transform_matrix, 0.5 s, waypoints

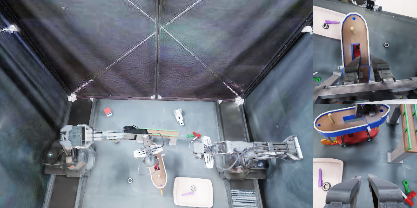R 0 -203 204, 0 57 -82, 100 0 0, 9. L -30 26 126, -49 -12 -86, -26 97 1, 28. Camera -222 6 1251, 44 0 -90, 2 -100 1
right matrix: 0.001 1.000 0.005 0.000 0.819 -0.003 0.573 -0.203 0.573 0.003 -0.819 0.204; gripper: 0.009
left matrix: -0.830 -0.257 -0.495 -0.030 -0.226 0.966 -0.122 0.026 0.509 0.011 -0.861 0.126; gripper: 0.028

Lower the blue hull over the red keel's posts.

right matrix: 0.001 1.000 0.005 0.000 0.820 -0.004 0.572 -0.203 0.572 0.004 -0.820 0.203
left matrix: -0.831 -0.256 -0.494 -0.031 -0.225 0.967 -0.122 0.027 0.509 0.010 -0.861 0.117; gripper: 0.000
